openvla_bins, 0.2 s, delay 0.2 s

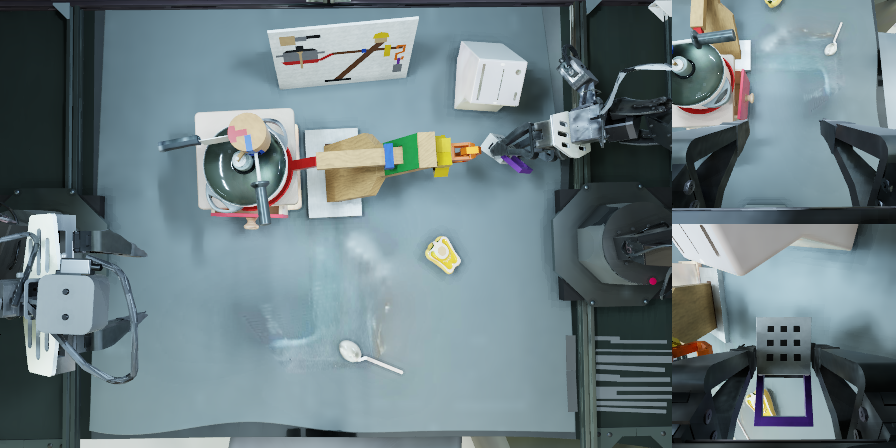R 268 -117 795, -72 6 69, 69 -3 72, 41. L -224 68 558, 57 4 82, 1 100 -6, 61. Camera 848, 1 -5 -100

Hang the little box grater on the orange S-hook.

125 130 127 110 129 147 0 128 128 128 128 128 128 255
